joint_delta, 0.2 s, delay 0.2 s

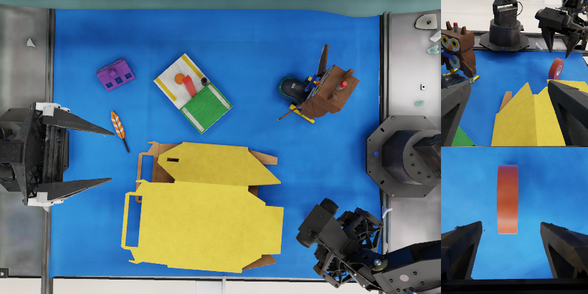R joints 38 -9 38 2 61 73, -175 -256 110, 0 -2 -100, 81 -58 1, 49. L joints -2 -55 69 -2 -11 -1, -7 180 291, -2 -100 -7, -100 1 5, 64. Camera 3 -3 722, 2 0 -100, 2 -100 0

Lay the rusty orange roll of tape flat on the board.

R508508503495487511499
